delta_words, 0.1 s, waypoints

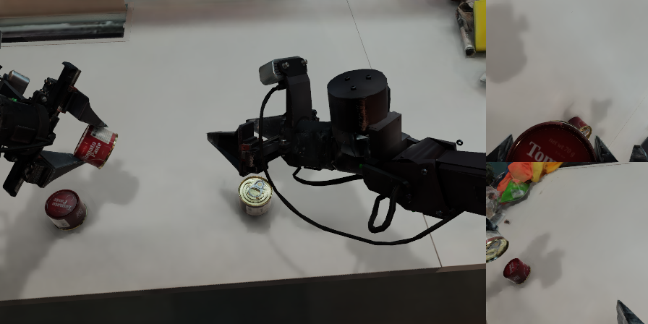R -10 450 356, -83 35 44, 56 50 66, 87. L -207 457 345, 42 81 40, 51 -58 64, 52. Camera 609, 0 83 56, 100 0 0

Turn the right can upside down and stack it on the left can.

R right 40 down 44 near 34 tipaway 2 ccw 1 tipright 21 open 1 L left 17 down 23 near 34 tipaway 6 cw 6 tipleft 19 close 12
